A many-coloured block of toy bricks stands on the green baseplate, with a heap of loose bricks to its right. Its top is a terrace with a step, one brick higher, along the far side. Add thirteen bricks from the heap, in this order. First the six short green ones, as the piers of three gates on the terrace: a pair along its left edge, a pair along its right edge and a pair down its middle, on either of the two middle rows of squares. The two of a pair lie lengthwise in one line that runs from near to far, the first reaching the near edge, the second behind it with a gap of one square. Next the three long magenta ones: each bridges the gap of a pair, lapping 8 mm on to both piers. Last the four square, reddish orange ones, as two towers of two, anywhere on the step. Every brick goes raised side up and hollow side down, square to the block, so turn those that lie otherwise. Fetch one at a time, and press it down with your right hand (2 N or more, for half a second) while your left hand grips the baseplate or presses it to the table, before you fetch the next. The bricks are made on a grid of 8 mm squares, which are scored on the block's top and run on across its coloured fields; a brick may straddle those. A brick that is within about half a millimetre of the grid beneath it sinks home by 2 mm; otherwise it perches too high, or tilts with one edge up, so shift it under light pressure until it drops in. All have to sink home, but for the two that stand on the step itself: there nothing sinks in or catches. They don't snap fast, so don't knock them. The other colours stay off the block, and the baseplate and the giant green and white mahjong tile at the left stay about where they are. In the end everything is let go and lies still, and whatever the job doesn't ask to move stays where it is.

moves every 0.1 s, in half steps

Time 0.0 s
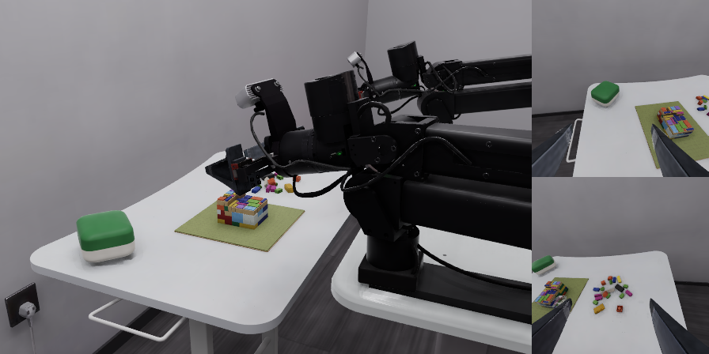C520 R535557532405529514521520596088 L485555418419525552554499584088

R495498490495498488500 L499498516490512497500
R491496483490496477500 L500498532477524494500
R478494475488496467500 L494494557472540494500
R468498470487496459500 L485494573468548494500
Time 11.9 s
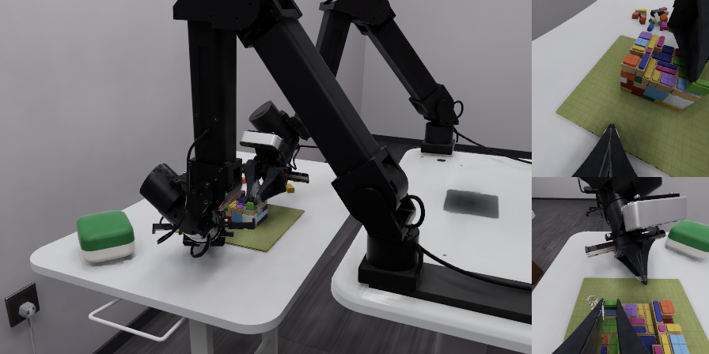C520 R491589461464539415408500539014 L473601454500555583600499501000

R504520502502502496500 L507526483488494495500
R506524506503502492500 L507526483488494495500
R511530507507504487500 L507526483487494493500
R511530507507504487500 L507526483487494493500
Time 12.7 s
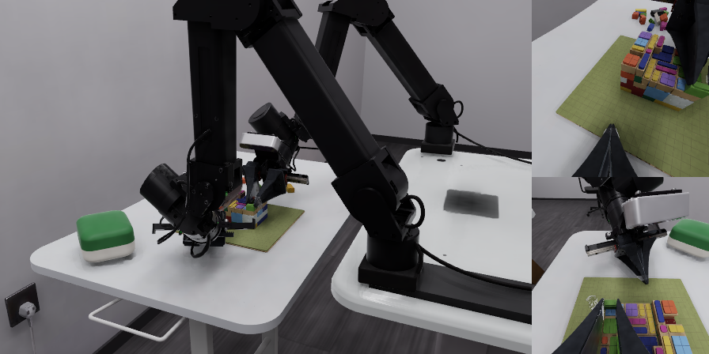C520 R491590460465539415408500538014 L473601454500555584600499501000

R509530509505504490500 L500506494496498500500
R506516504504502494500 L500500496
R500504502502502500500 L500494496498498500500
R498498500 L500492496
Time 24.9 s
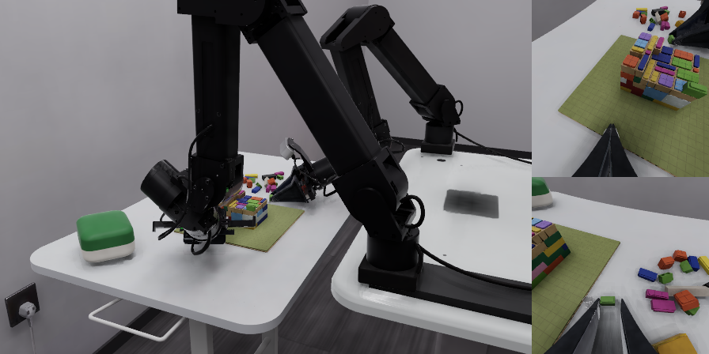C520 R502602499412547501501500600023 L473601453499556583600499502000

hold
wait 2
R500492498
R500484498
R500474498
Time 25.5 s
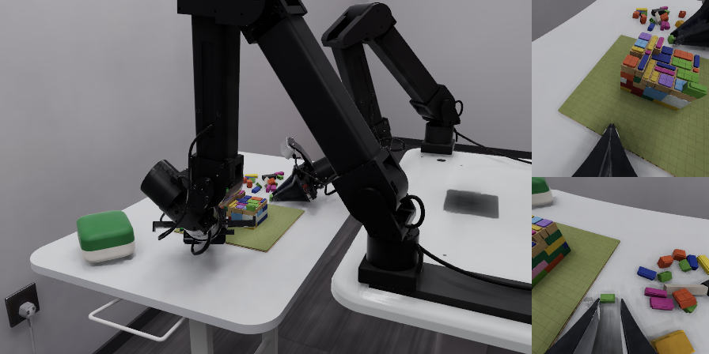C520 R502601499412548501501499600023 L473601453499556583600499502000

R498466498
R498466498500490498500
R498470498500478494500
R496478500503456486500
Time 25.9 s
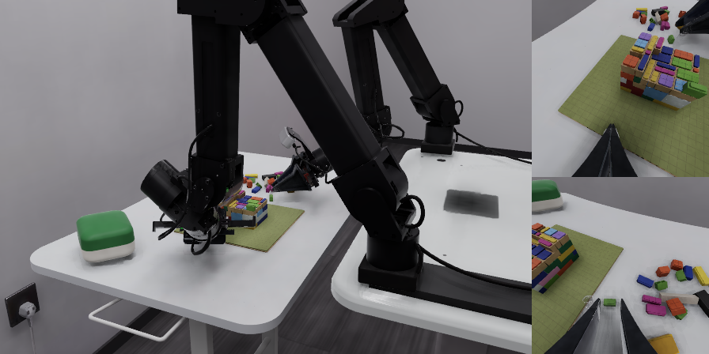C520 R502596500414551493491500600023 L473601453499556583600499502000

R498484498506436477500
R500488494512420471500
R503494492516410467500
R509500491522406466500
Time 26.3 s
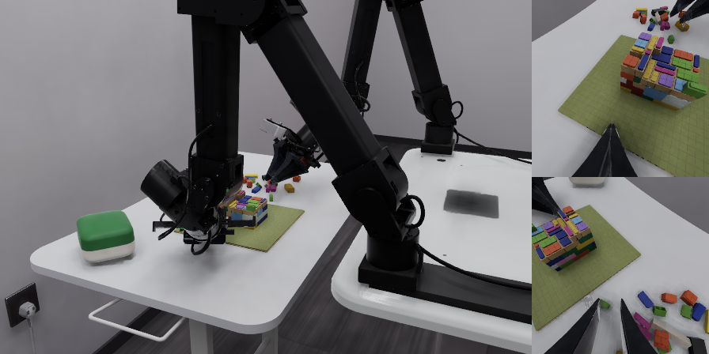C520 R499593501436566461447498585023 L473601453499556583600499502000

R518502493526404468500
R520500493530404474500
R522500494532404476500
R524504494533410482500
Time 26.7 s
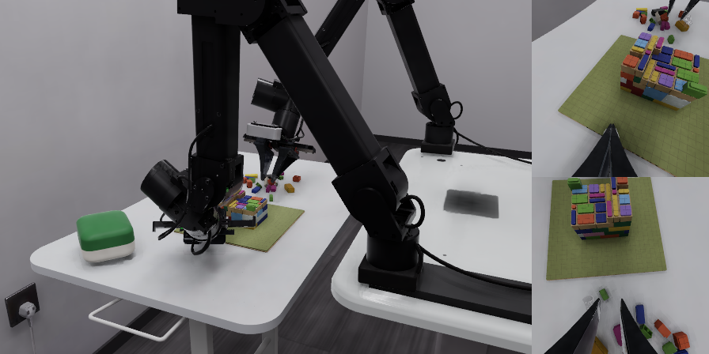C520 R499592501475583450409498541023 L473601453499556583600499502000

R522502496531416486500
R518510499526436492500
R514514501518452495500
R508516501510474497500
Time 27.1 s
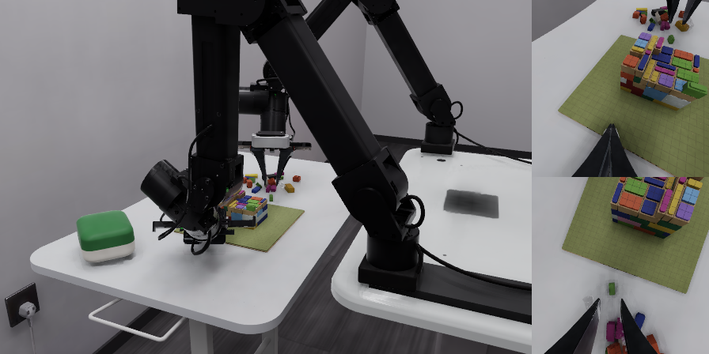C520 R501595500497590457400499505023 L473601453499556583600499502000

R504512500504488500500
R500504498
hold
R500496498
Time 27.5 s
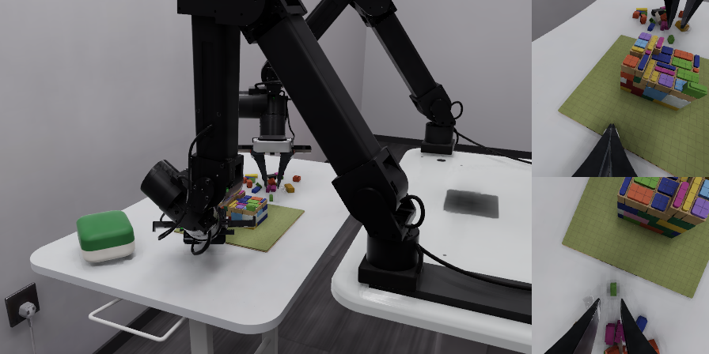C520 R501597500499591458400499501023 L473601453499556583600499502000

R498496498
R498496498
R498496498
R498496498
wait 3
R500508494500498500494
R497518490500496500494
R497522490
R499520492
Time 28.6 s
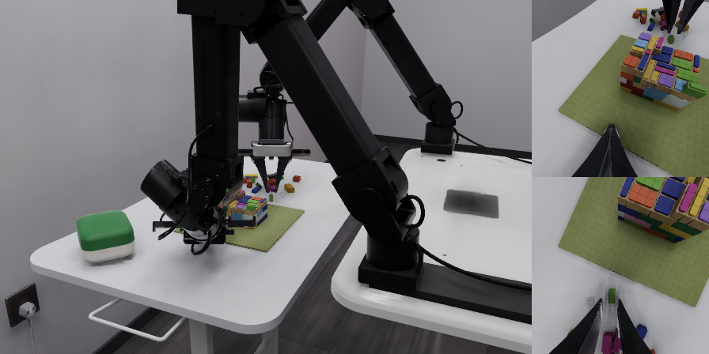C520 R501599499500591458400499499017 L473601453499556583600499502000

R500514494
R502514496
R504512498
R504510500
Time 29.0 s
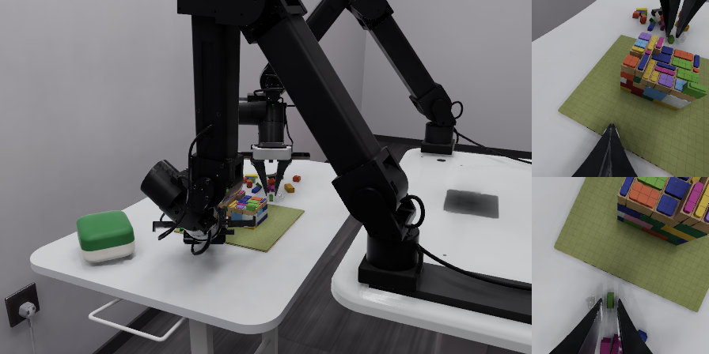C520 R501600498499591458400499499017 L473601453499556583600499502000

R502508500
R502506500
R504506500
R502504500
